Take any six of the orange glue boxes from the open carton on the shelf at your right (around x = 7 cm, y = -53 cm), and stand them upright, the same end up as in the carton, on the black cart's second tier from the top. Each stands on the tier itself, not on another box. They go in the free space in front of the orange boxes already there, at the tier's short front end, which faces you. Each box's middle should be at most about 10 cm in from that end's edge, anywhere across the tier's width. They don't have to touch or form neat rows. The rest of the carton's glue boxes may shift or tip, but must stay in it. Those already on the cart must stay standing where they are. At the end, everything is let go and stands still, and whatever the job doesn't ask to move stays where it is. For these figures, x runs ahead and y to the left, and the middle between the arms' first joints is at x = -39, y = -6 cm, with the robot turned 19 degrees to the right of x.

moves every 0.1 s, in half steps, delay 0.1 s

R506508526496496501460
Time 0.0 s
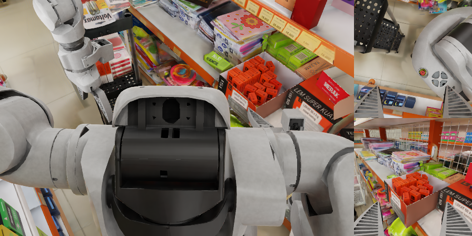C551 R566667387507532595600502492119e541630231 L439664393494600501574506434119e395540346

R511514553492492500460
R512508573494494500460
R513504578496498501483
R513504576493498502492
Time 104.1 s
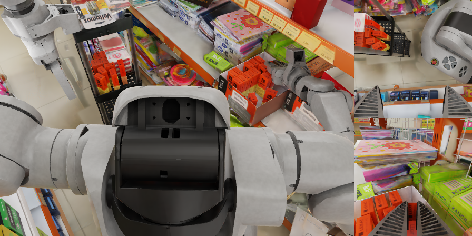C551 R589686463491539592600504509016e592659307 L423633392494598517549518415119e389531313

R501458498
R505432495508502502506
R506420491516502502500
R503432480520500503500
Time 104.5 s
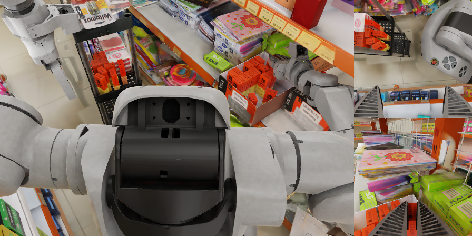C551 R589674463491534594600503509016e592659305 L423633392494598517549518415119e389531313

R502440476524500504500
R501446473526500505500
R503446472526500503500
R505448474524500502500
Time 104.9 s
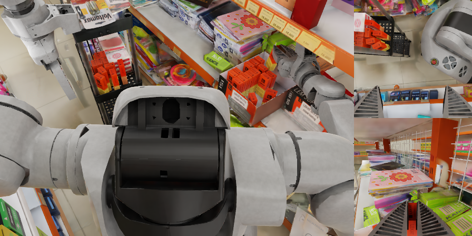C551 R588662458489517598599504510016e590661296 L423633392494598517549518415119e389531313

R507450475522502502500
R506470485514502502500
R504490493
R507498498
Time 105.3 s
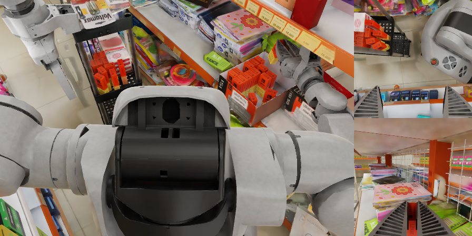C551 R588656456490506599599505510016e588662291 L423633392494598517549518415119e389531313

R507500498
R507500498
R504498499
hold
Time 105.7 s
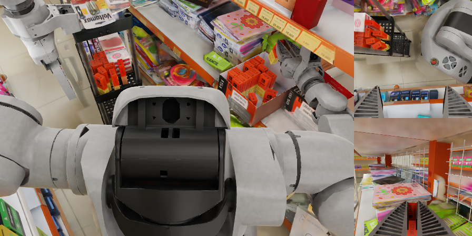C551 R589656456490506599599504510016e587662290 L423633392494598517549518415119e389531313

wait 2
R472498497500498500500
R442498491
R452504494
R452506494498496501500
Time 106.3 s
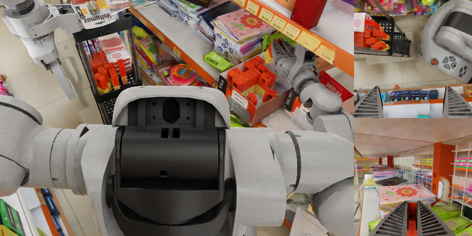C551 R582655455489506599599504511016e586662289 L423633392494598517549518415119e389531313

R436504492
R422504490498496499500
R450504493
R452504494498496499500
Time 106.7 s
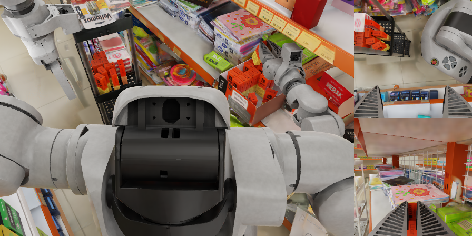C551 R571655453486506599599504513016e584663288 L423633392494598517549518415119e389531313

R434504491
R422502490499496502500
R452500494
R452500494500498500500
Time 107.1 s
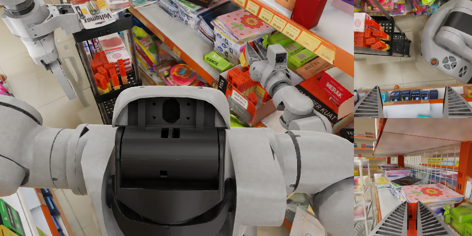C551 R559655451484506599599505516016e581664287 L423633392494598517549518415119e389531313

R436500492498496499500
R424498490
R452494496e479508503
R452494496502498501500
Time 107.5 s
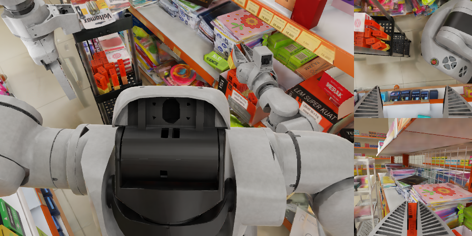C551 R548655449482507598598505517016e578665287 L423633392494598517549518415119e389531313

R436496494500496500500
R423494492500496500500
R451492498
R453496496500496500500
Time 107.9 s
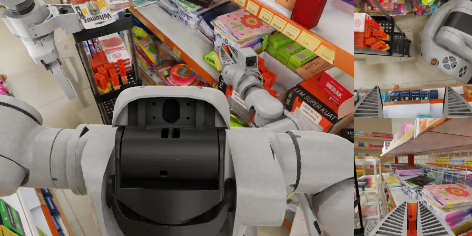C551 R536655448480507598598505520015e574666287 L423633392494598517549518415119e389531313

R437498494498496499500
R425500493496496499500
R453494496
R453498496494498498500
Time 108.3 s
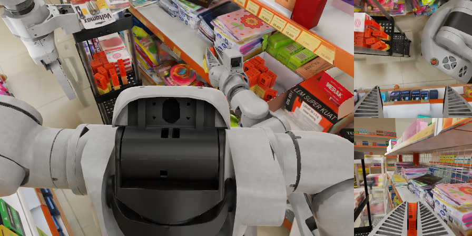C551 R525656446477509597597505522015e571667289 L423633392494598517549518415119e389531313

R437508494490496497500
R425506493490496497500
R453500498494498498500e468506521
R453498498492498498500
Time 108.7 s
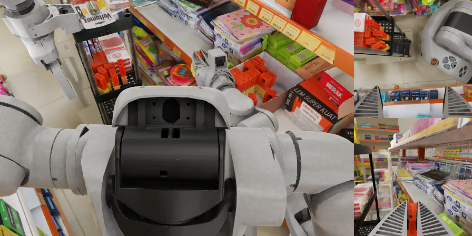C551 R513658445476516596597505524015e566668294 L423633392494598517549518415119e389531313

R436506494490496497500
R423506492488496497500
R455500497493498496500
R453498496495498497500
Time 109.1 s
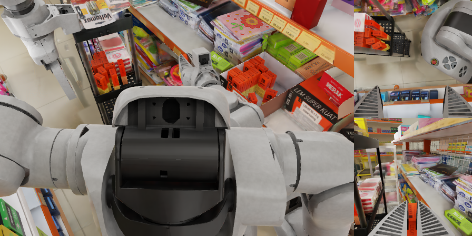C551 R502660443474523594597505526015e558669298 L423633392494598517549518415119e389531313

R437506494492496498500
R425508493490496497500
R453502496494498498500
R452498496496496499500
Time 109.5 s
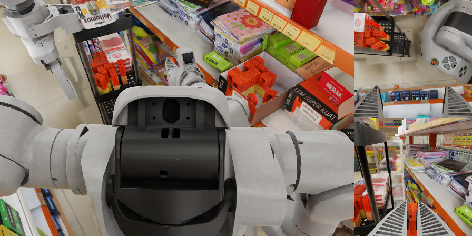C551 R490661441472528592596505527015e550669303 L423633392494598517549518415119e389531313

R437506494495496497500
R423506492493496496500
R452500496
R452498496496498499500
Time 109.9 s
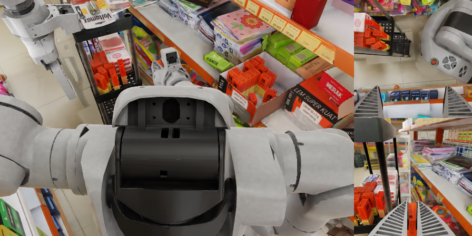C551 R479663440471533590595505529015e543667306 L423633392494598517549518415119e389531313

R438502492497496497500
R424502490497494497500
R453500496
R453500498497498497500
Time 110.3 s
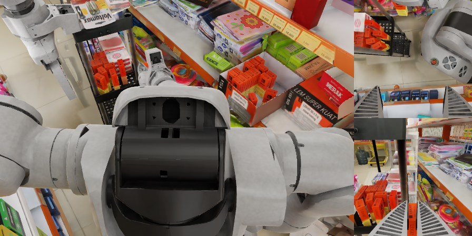C551 R468664438469535588595505532015e536665308 L423633392494598517549518415119e389531313

R437502496497498497500
R421500492496496499500
R453496496
R461494521500498500500e488488536
